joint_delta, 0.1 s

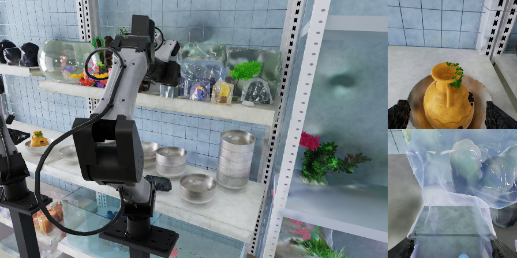R joints 17 46 82 -57 24 10, 223 -230 419, 93 -13 -34, -15 -99 -3, 46. L joints 73 106 48 7 75 48, 259 512 106, 97 -14 -20, -13 -99 3, 64. Camera -476 -515 507, 91 27 -31, 30 -95 5

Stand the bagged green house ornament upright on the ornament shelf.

R500505487512514491454 L500500500500500500501
